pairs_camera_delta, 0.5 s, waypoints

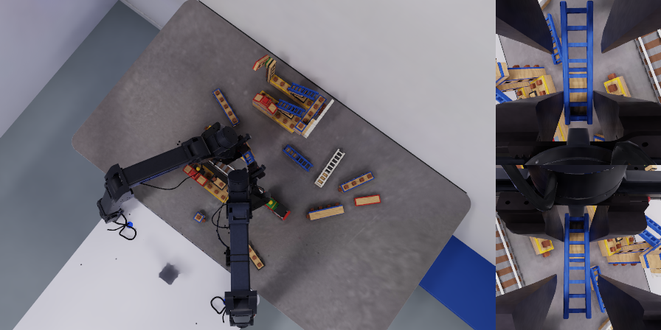R 8 5 1364, 21 -56 80, 70 -48 -52, 46. L -11 -46 1391, 59 3 80, -72 48 51, 31. Camera 1526, -1 -13 -99

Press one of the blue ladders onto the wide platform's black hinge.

R: position x=+45 y=+106 z=-26 rotation rx=-4.3 ry=+7.4 rz=-3.6 grip=-1 | L: position x=-8 y=+7 z=+2 rotation rx=-2.3 ry=-2.0 rz=-1.8 grip=-31
